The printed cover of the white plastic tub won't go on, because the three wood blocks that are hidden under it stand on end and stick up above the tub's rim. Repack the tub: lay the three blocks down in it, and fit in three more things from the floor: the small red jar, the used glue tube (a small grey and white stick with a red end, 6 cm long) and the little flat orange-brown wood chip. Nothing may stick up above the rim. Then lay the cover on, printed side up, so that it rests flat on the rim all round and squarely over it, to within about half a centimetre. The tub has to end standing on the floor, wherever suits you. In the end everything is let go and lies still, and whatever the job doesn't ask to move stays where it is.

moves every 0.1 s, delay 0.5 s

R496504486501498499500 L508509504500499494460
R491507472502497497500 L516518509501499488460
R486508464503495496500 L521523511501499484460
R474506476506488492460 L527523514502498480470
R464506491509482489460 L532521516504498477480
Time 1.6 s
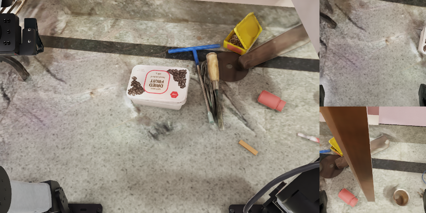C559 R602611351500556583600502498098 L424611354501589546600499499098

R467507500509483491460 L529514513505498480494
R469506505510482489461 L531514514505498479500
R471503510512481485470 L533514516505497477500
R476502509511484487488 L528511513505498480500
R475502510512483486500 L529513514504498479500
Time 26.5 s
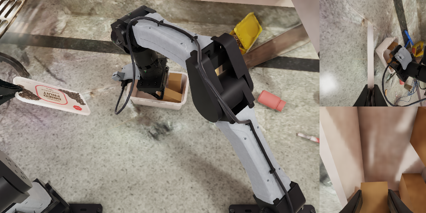C559 R496676367520598494520502598026 L419632343545575548550434556005

R501501500500499499505
hold
R501488502501499504500
R501475504502499509500
R501464506503500514500
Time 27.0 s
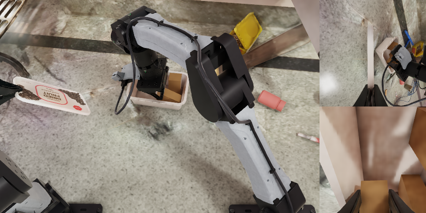C559 R496676367520598494520502598032 L419632343545575548550434556005

R500460507503500518500
R502473506503500522500
R503488504503499525500
R504500504503498527500
R500502510505498529500
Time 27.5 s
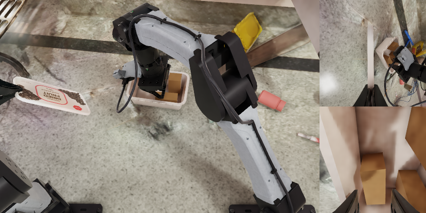C559 R497672368518598496519500598034 L419632343545575548550434556005

R496500515508497531512
R494498516509497532512
R493496516509496533507
R493494517510496533500
R494493516510496534500
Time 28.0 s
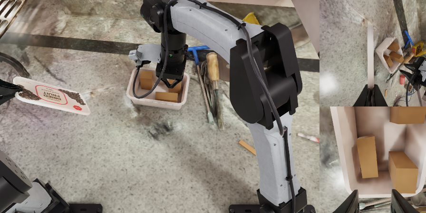C559 R504663369494600499522502597034 L419632343545575548550434556005

R494492515510496534500
R495490515510496534500
R495488515511496534500
R495490514511496533500
R496491512511496532500
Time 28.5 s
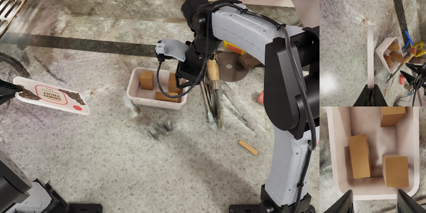C559 R510665371462593505523504597045 L419632343545575548550434556005

R492496510510495526500
R489499509509495520500
R487502507507495514500
R489504505504496510500
R490508503501496508500
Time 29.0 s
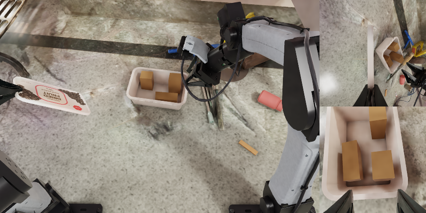C559 R515666374434574512524506597045 L419632343545575548550434556005

R492512502500497508500
R493516500499497507500
R494519499498498507500
R494517500498498507500
R495513501498498506500
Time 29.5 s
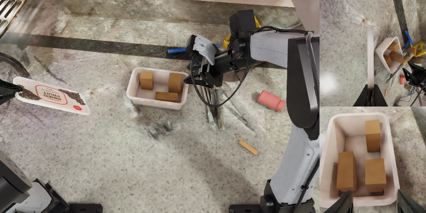C559 R515665376423561517522500598045 L419632343545575548550434556005

R495510502498498506500
R495508501498498505500
R495508501498498505500
R495509500497498505500
R495509500497498505500
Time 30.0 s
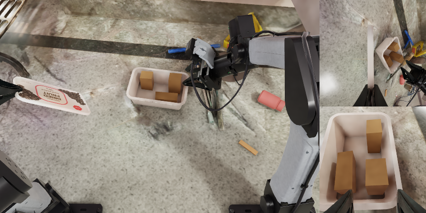C559 R514668376421559517521499598045 L419632343545575548550434556005

R496508500498499504500
R497502501
R498498501
hold
hold
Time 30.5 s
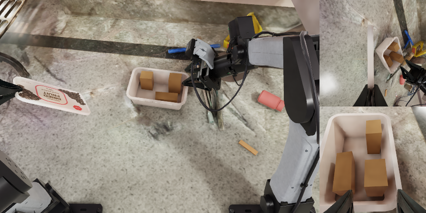C559 R513669376420557516520500598045 L419632343545575548550434556005

R501501499
R501502499
hold
hold
R496502501
